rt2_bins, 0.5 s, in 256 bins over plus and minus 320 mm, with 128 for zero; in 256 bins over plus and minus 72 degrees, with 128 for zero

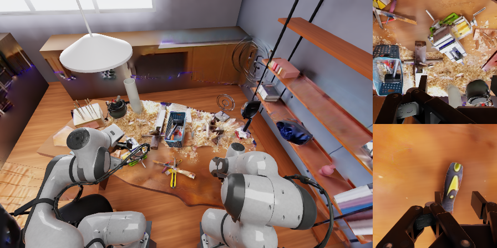R 305 -314 85, -12 -2 -99, -11 99 -1, 49. L 343 290 397, 47 0 -88, -1 100 0, 89. Camera -96 -28 1114, 64 -2 -76, 1 -100 3

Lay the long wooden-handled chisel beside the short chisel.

0 144 179 129 122 116 198 100 128 128 128 128 128 128 0
